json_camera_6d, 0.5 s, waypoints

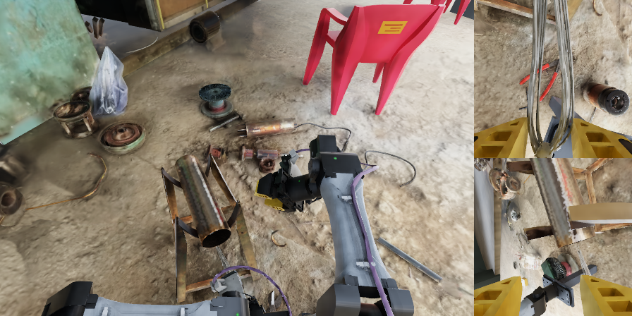R 68 97 641, -74 27 62, 64 57 52, 40. L 21 374 606, 10 34 93, 89 -46 7, 29. Camera 1124, -3 -70 -71
{"right": {"position": [0.068, 0.097, 0.641], "rotation": [0.213, -0.779, 0.590, 0.638, 0.568, 0.520], "gripper": 0.040}, "left": {"position": [0.021, 0.374, 0.606], "rotation": [-0.453, -0.821, 0.347, 0.886, -0.458, 0.074], "gripper": 0.029}}

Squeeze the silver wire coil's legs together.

{"right": {"position": [0.068, 0.097, 0.641], "rotation": [0.213, -0.779, 0.589, 0.638, 0.568, 0.520], "gripper": 0.040}, "left": {"position": [0.016, 0.361, 0.611], "rotation": [-0.421, -0.834, 0.357, 0.900, -0.432, 0.053], "gripper": 0.000}}
